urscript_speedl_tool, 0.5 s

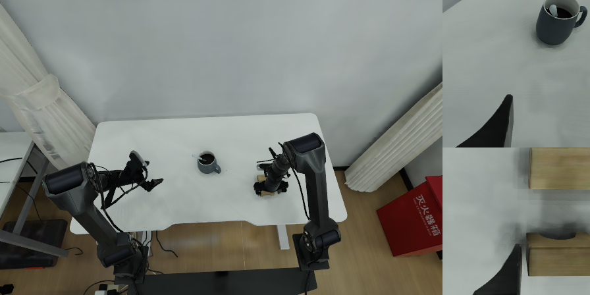R 199 1056 415, 0 100 2, 100 0 8, 84. L -289 912 445, 58 66 48, 65 -1 -76, 99. Camera 1079, -1 85 52, 100 1 0

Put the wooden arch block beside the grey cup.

speedl(in_tool([0.000, 0.001, 0.001, 0.00, 0.00, 0.00]), a=5) # right
rq_move(37) # right
speedl(in_tool([0.000, 0.000, 0.000, 0.00, 0.00, 0.00]), a=5) # left
rq_move(0) # left
